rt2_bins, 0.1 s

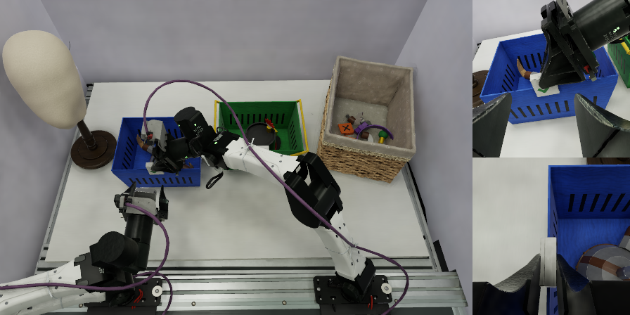R 308 231 158, -1 92 -39, 100 1 -1, 14. L 203 217 229, 100 -5 8, -3 -98 -19, 62. Camera -162 3 941, 53 0 -85, -1 -100 0

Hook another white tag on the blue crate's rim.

0 128 127 127 128 128 128 255 128 128 128 128 128 128 88
